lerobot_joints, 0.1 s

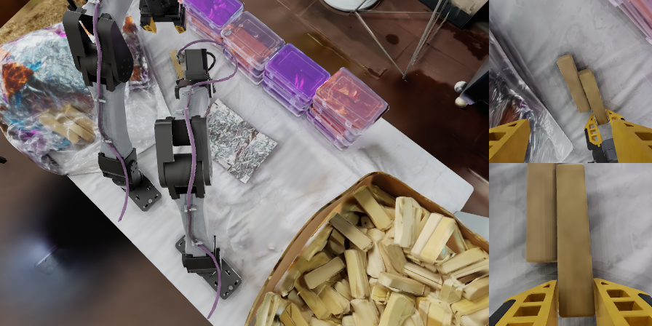R joints 48 127 86 -15 -12 -13, 332 260 25, 21 54 -81, 91 -41 -4, 24. L joints 31 126 123 -87 0 -14, 363 376 153, -1 0 -100, 70 -71 -1, 62. Camera 98 -202 893, 19 19 -96, 71 -71 0
{"right_j1.pos": 48.0, "right_j2.pos": 126.9, "right_j3.pos": 85.8, "right_j4.pos": -14.7, "right_j5.pos": -11.8, "right_j6.pos": -13.1, "right_grip.pos": 26, "left_j1.pos": 30.7, "left_j2.pos": 126.5, "left_j3.pos": 122.5, "left_j4.pos": -86.5, "left_j5.pos": -0.3, "left_j6.pos": -13.9, "left_grip.pos": 67}

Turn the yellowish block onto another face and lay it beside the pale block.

{"right_j1.pos": 44.2, "right_j2.pos": 121.1, "right_j3.pos": 81.6, "right_j4.pos": -10.1, "right_j5.pos": -23.7, "right_j6.pos": -1.9, "right_grip.pos": 13, "left_j1.pos": 30.7, "left_j2.pos": 126.5, "left_j3.pos": 122.5, "left_j4.pos": -86.5, "left_j5.pos": -0.3, "left_j6.pos": -13.9, "left_grip.pos": 66}
